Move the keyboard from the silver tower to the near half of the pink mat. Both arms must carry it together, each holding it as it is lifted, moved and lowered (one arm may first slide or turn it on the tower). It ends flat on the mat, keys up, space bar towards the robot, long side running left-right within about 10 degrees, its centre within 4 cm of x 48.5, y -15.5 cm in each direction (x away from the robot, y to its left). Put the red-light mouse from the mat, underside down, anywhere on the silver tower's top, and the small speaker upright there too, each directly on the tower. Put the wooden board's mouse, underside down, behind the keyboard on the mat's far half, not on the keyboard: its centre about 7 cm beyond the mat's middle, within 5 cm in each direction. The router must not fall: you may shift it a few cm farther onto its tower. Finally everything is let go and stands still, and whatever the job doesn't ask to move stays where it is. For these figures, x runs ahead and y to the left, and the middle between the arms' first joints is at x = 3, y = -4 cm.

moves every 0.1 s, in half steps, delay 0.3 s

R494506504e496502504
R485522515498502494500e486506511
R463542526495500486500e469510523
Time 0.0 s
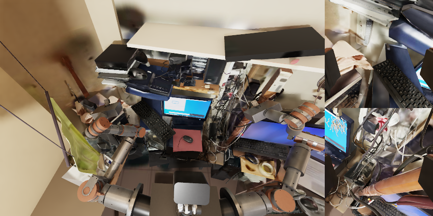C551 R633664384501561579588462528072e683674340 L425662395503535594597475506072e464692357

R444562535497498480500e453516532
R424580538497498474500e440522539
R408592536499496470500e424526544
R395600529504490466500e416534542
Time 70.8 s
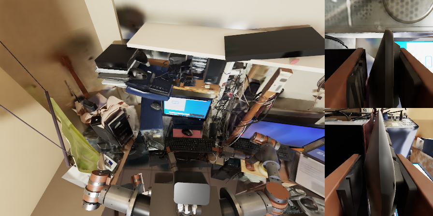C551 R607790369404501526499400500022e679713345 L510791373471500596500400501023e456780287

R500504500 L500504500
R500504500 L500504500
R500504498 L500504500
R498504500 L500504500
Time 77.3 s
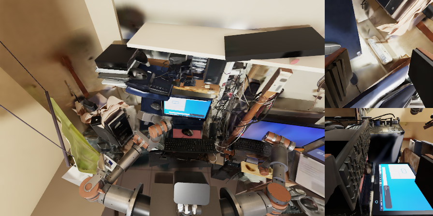C551 R621778356404500526500400500066e690701338 L467683388449558564417447481050e478713346

L461466512499486486500
L490490502e506490494
Le512500489
hold
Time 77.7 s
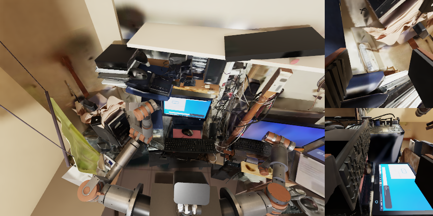C551 R621778356404500526500400500066e690701338 L453672392451569553413463468050e475697350

hold
hold
L488504499500498498523
L476508499498494496523
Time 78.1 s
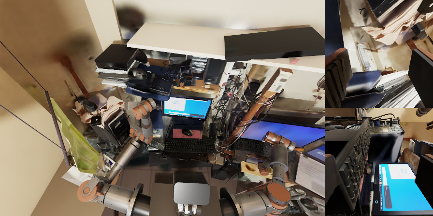C551 R621778356404500526500400500066e690701338 L452671392451569553413464467050e476696350

L474508499498492494505
L474508499500492494500e510502492
L474508499500492494500e515504487
L478512499498494494500
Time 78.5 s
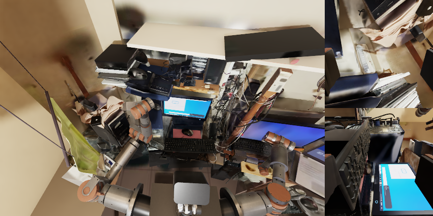C551 R621778356404500526500400500066e690701338 L449672392451571551413465465073e475696351

L476510499498492496500
L484506499498494496500
L482504501500496496500e506498494
L476506499500494496500e508500494
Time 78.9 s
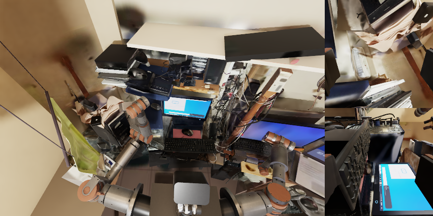C551 R621778356404500526500400500066e690701338 L444674391451573548414468460073e475696350

L476510499498492494500
L474510499498492494500
L474508499498492496500
L474508499498492496500
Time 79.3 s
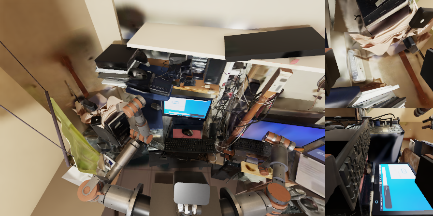C551 R621778356404500526500400500066e690701338 L438675391451575544415471456073e475696351

L474510499498492494500e502496498
L482506499500494496500e510496492
L486506499500496496500
L478508499500494496500
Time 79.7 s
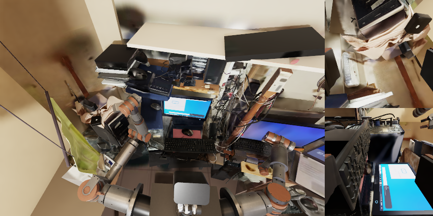C551 R621778356404500526500400500066e690701338 L433677391451578540417473451073e473696352

L474508499498492494500
L474508499498492494500
L474508499498492496500e500496500
L474508499498492496500e502494498
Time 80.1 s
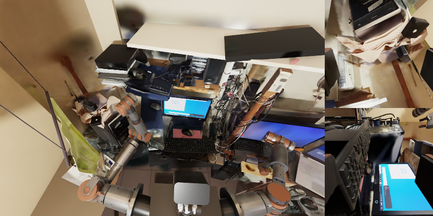C551 R621778356404500526500400500066e690701338 L429679391452579538418476448073e472696352

L476510499500494494500
L484506499500496496500
L482506499498494496500
L476508499498492494500
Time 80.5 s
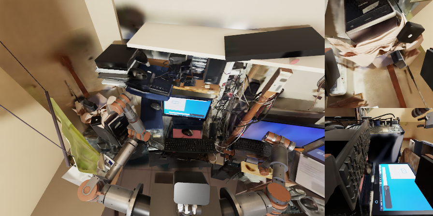C551 R621778356404500526500400500066e690701338 L423681391453582534421478443073e471695353

L474508499500492494500e498494500
L474508499500492496500e500494498
L478510499498494494500
L476508499498492494500
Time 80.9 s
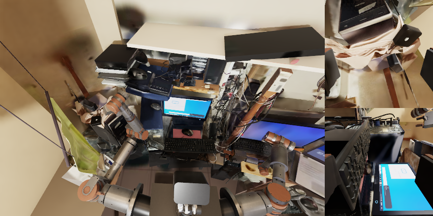C551 R621778356404500526500400500066e690701338 L417682390455584530423481439073e468694355

L474508499498492496500
L482506499
L482506499500494496500e502492498
L476508499500492494500e500488500
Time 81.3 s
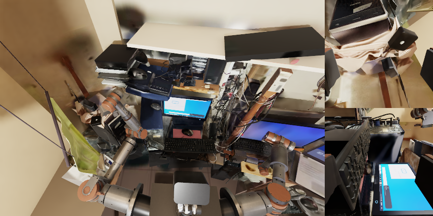C551 R621778356404500526500400500066e690701338 L413684390456586527426483435073e466693356

L476510499498494494500
L476508499498492496500
L474508499498492494500
L474508499498492494500
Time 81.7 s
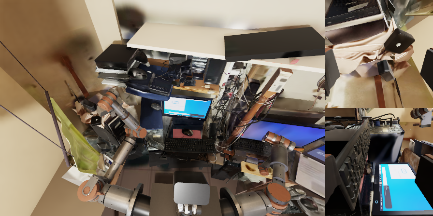C551 R621778356404500526500400500066e690701338 L407686390458588524429485432073e464692357

L476508499500492496500e496490500
L482506501e504488496
L488506501498496496500
L484506499498494496500
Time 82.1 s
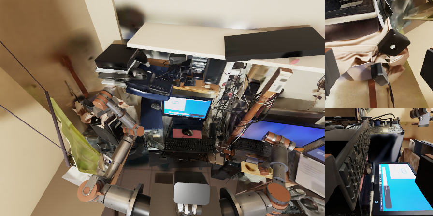C551 R621778356404500526500400500066e690701338 L402687390460589521432486428073e461691359

L482504499500496496500
L484504499500496496500
L486504499500496498500
L488504501500496498500e504490496
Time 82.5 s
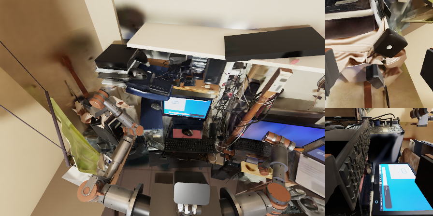C551 R621778356404500526500400500066e690701338 L398688390461590519435488425073e460689359

L490504500e506488496
L494504500498498498500
L492504498498496498500
L492502498
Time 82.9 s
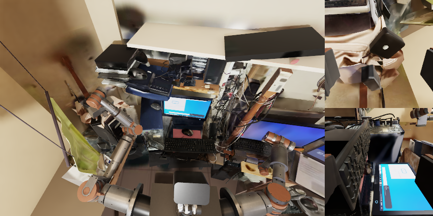C551 R621778356404500526500400500066e690701338 L396689390462591518437489423073e459688359

L492502500500498498500
L494502500
L494502500e504492496
L494502500500498498500e506490496
